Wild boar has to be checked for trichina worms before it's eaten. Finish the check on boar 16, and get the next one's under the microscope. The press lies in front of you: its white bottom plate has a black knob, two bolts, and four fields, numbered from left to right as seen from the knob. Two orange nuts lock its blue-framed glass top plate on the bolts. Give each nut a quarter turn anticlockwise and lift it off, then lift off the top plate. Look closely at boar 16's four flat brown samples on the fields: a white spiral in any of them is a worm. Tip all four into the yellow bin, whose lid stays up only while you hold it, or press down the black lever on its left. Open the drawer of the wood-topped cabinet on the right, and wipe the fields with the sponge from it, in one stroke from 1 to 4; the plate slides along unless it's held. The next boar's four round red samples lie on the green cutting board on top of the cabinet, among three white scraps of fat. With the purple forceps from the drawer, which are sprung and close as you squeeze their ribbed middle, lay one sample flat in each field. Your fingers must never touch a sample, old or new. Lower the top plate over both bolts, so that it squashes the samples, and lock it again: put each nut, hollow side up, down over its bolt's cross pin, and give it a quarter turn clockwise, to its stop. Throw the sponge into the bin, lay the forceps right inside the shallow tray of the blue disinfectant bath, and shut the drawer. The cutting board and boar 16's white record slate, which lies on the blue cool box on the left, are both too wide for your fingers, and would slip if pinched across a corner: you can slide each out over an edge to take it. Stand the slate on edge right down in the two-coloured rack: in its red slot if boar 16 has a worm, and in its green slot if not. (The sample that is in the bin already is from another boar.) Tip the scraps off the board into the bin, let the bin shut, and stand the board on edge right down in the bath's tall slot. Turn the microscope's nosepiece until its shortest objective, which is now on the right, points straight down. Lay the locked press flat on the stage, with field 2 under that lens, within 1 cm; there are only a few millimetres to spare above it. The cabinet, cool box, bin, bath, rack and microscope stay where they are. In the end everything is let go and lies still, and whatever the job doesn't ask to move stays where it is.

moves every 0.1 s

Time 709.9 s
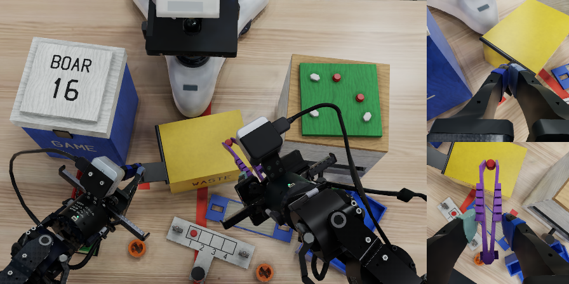C572 R511683296469582548585501553025e568647235 L470700305557542571578500437000e419652227

R489525474
R492526474499499501490
R493526474
R494526475e496503477
R495528474e495503478
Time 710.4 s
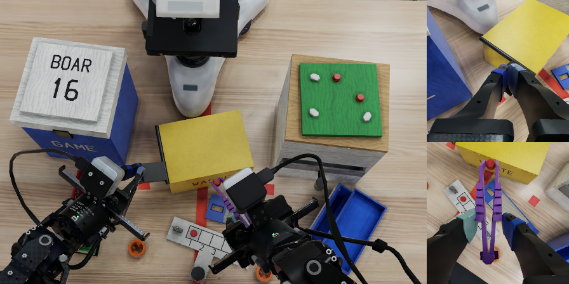C572 R507695284468582548584501554025e567648226 L470700305557542571578500437000e419652227

R493528473499500501490
R493527474
R493526474499500500490
R496516484
R497514490499499500490
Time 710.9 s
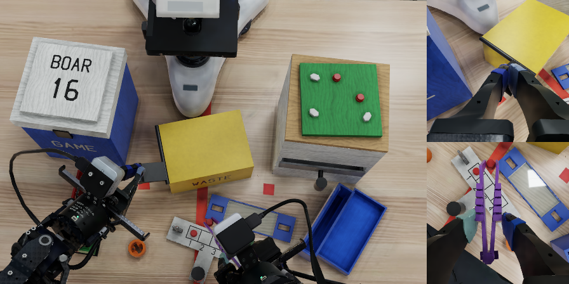C572 R505708273468583545583502555025e565649219 L470700305557542571578500437000e419652227

R496515494501499499490
R496517492500498499490
R496514492
R497510494500499500490
R496508495
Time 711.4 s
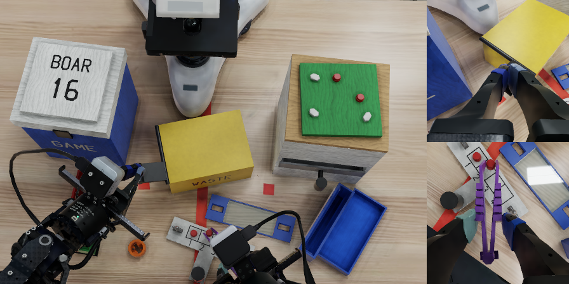C572 R505715270469584544582500557025e563650218 L470700305557542571578500437000e419652227

R496506497500499500490
R497505499
R497505500
R497505501
R497505502
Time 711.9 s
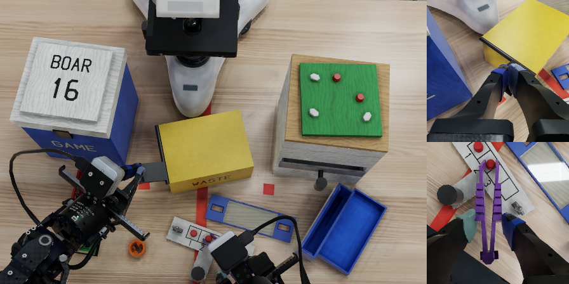C572 R504718268470585543582500557025e561651218 L470700305557542571578500437000e419652227

R497502502
R498500502
R498499502
R498499502
R498499501
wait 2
R498499501
R497499501
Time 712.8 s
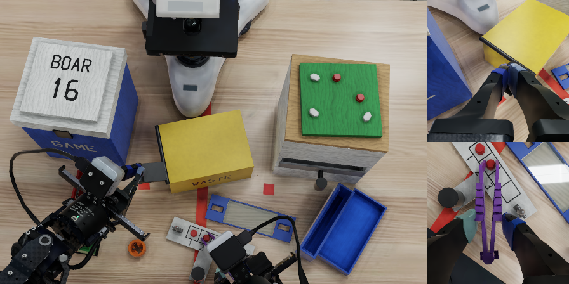C572 R504719269469584544582500557025e561652218 L470700305557542571578500437000e419652227

R498498501
hold
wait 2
R501500501500500500509
hold
hold
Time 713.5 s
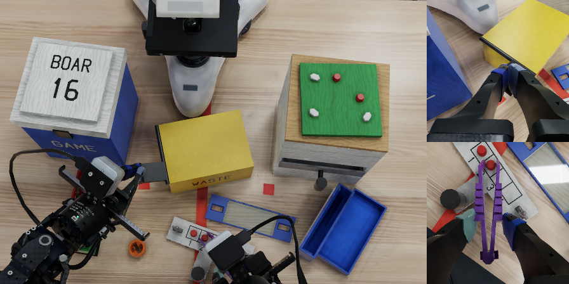C572 R503719269469584544582501558026e561652218 L470700305557542571578500437000e419652227

R500500501500500500509
hold
hold
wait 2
R500496500
R499492500
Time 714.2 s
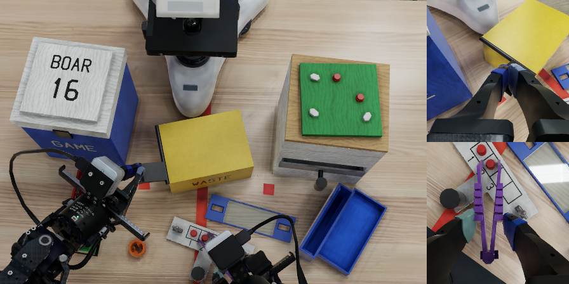C572 R503718268469585543582501558027e561652218 L470700305557542571578500437000e419652227

R499486500
R500483499
R503473516
R505464532501502500500
R506457546504502500500
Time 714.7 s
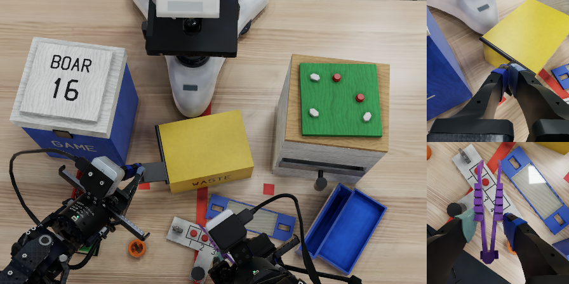C572 R504706275469585543582501557027e563651222 L470700305557542571578500437000e419652227

R505457544504501500500
R505458542503501499500
R506458543503502499500
R505457544503502500500
R503457544503501501500
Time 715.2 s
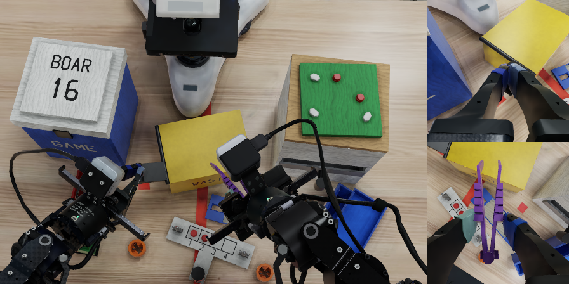C572 R508687295472585544583498555027e563651236 L470700305557542571578500437000e419652227

R504457544503501500500e488500535
R507458543503502500500e489496537
R517467533502502501500
R526476523502502502500
R530484516
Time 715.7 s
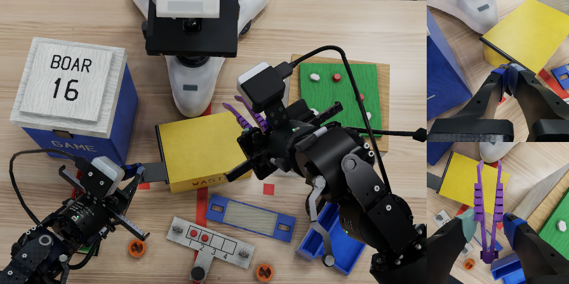C572 R514671310470583547583499555027e563648247 L470700305557542571578500437000e419652227

R535490510501503501500
R538494505501502501500
R541498501501502501500e525483480
R540499501e523482479
R541499500500503501500
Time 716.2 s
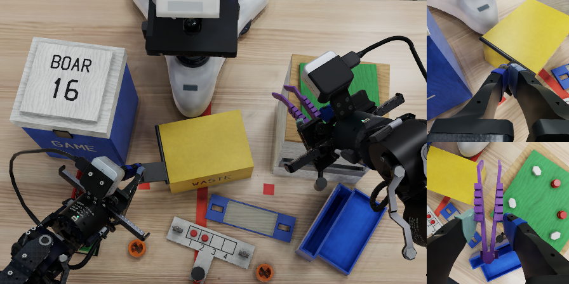C572 R532668311469581549584500554027e572641240 L470700305557542571578500437000e419652227

R540499500500503502500
R541499500
R540499500500502501500
R535499500
R526500500500502501500
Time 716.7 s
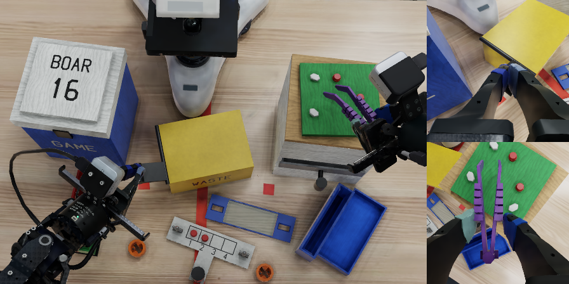C572 R549667311468580550585501552027e578634233 L470700305557542571578500437000e419652227

R520502500501502502500
R517504500502503503500
R516505500501503503500
R513504499500502502500
R511503500501502501500
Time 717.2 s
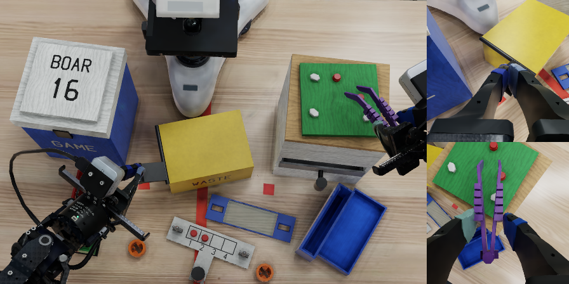C572 R556668311466578553587504550027e579633230 L470700305557542571578500437000e419652227

R510502500501502501500e498503496
R508502500
R505504501
R501508499
R500508499
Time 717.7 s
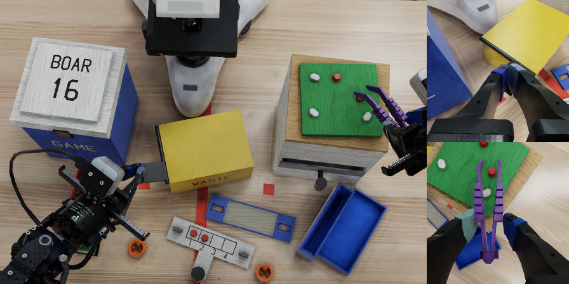C572 R559669311467577554587503549027e578634229 L470700305557542571578500437000e419652227

R499506499
R499503499
R499503499
R499502500
R499502500
R499502499
